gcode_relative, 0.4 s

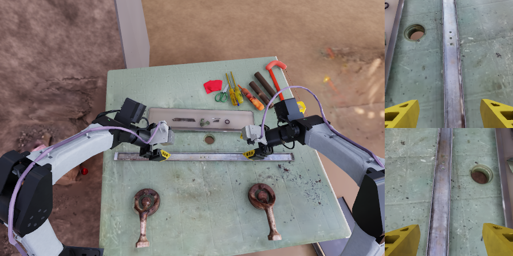R 387 -151 89, -2 72 -69, 99 11 9, 56. L 363 120 92, 4 -73 -68, -100 -3 -2, 55. Camera 70 32 804, 46 1 -89, 6 -100 2

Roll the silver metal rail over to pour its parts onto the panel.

T1 G91 G1 X-0.2 Y-0.6 Z2.3 A-1.2 B0.1 C0.3 S56.6
T2 G91 G1 X-0.8 Y0.8 Z2.3 A1.6 B0.3 C-0.2 S56.6
